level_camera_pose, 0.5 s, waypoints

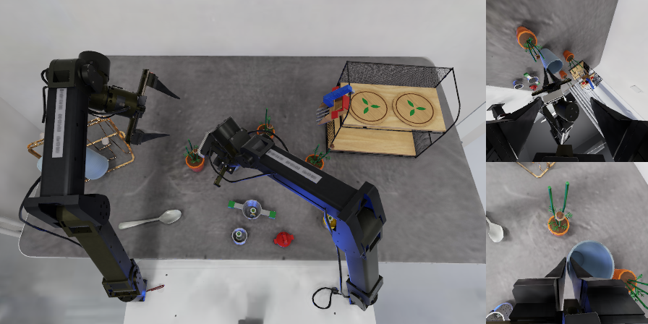R -66 772 356, -38 87 31, 45 -11 88, 4. L -182 593 390, 78 62 10, 32 -54 78, 90. Camera 887, -1 91 41, 100 1 0
R483693339462587531545489588004 L454648348578562510532446578090

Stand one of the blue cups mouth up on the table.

R483697339462587531546489588000
